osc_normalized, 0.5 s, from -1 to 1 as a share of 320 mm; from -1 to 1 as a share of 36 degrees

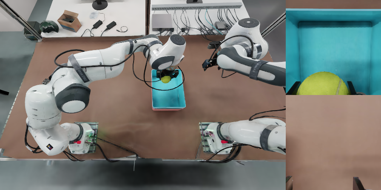R 406 -436 263, 0 -13 -99, 0 -99 13, 84. L 359 -123 217, 0 -1 -100, -1 -100 1, 66. Camera -16 29 939, 33 2 -94, -1 -100 -2

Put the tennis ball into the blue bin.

[-0.002, 0.000, 0.000, 0.000, 0.000, 0.000, -1.00, -0.070, -0.031, -0.129, 0.000, 0.000, 0.000, 0.40]
